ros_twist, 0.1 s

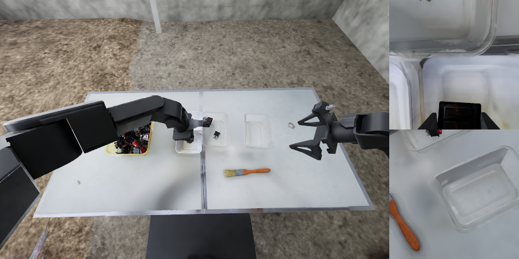R 455 -299 195, 34 54 -77, 85 -53 -1, 99. L 512 49 69, 0 -30 -95, -100 3 -1, 31. Base. Camera 220 27 640, 49 1 -87, 0 -100 -1

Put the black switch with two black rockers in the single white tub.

right_twist: {linear: {x: 0.000, y: 0.000, z: 0.000}, angular: {x: 0.00, y: 0.00, z: 0.00}}
right_gripper: {position: 0.099}
left_twist: {linear: {x: -0.003, y: 0.004, z: -0.028}, angular: {x: 0.00, y: 0.00, z: 0.00}}
left_gripper: {position: 0.027}
cmd_vel: {linear: {x: 0.000, y: 0.000}, angular: {z: 0.00}}
